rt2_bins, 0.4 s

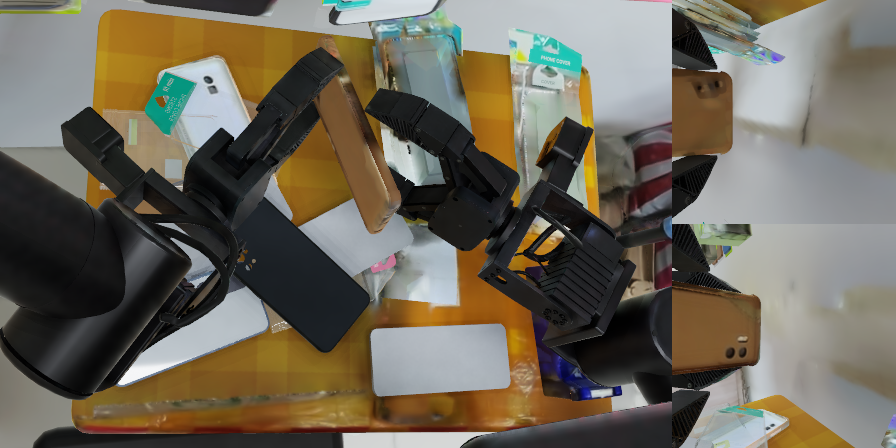R 396 -30 184, 58 80 -14, -17 -5 -98, 99. L 434 -11 178, 72 -68 -10, 17 4 98, 77. Camera 154 194 903, 19 -27 -94, -6 -96 27

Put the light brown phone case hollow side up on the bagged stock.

0 128 128 127 128 129 128 87 128 128 128 128 128 128 83
